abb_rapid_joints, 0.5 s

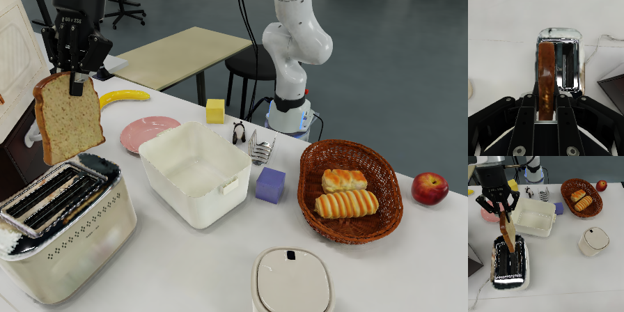R joints -3 21 -3 -67 11 119 -16, 784 -33 375, 49 11 -86, 15 -99 -4, 19. Camera 1011 460 626, -62 -44 -65, -58 81 0
MoveAbsJ [-2.7,21.4,-3.0,-67.4,11.2,118.6,-15.6], vmax, fine, tool0;
g_MoveTo 19.1;

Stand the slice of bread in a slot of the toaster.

MoveAbsJ [-2.0,32.2,-3.4,-54.8,9.2,118.3,-13.5], vmax, fine, tool0;
g_MoveTo 18.3;
